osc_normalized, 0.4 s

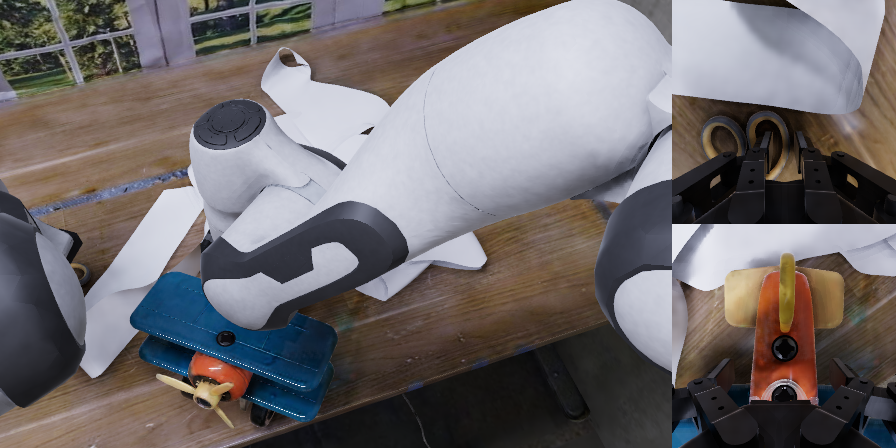R 455 45 104, -1 1 -100, -63 -78 0, 85. L 579 339 22, -1 0 -100, -81 58 1, 21. Camera 48 81 880, 51 -18 -84, -33 -94 0

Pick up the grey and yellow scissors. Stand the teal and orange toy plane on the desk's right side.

[-0.003, -0.003, 0.001, 0.000, -0.002, -0.004, -1.00, 0.002, 0.001, 0.002, 0.000, 0.000, 0.000, 0.51]
